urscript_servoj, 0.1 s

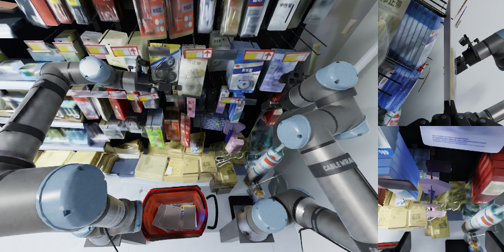R joints -72 -53 -112 -78 82 17, 371 -418 1164, 47 0 -88, -1 -100 -1, 88. L joints -85 -86 -91 -140 11 106, 421 -4 1253, -6 -99 -13, -86 -2 50, 3. Camera -115 -31 1662, 63 -2 -78, -2 -100 1
servoj([-1.2557, -0.9302, -1.9482, -1.3668, 1.4285, 0.2895]) # right
rq_move(0) # right
servoj([-1.4879, -1.4925, -1.5924, -2.4356, 0.1905, 1.8484]) # left
rq_move(247) # left

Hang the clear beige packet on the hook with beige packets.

servoj([-1.4923, -1.4015, -1.7442, -1.8929, 0.1940, 1.3766]) # left
rq_move(255) # left
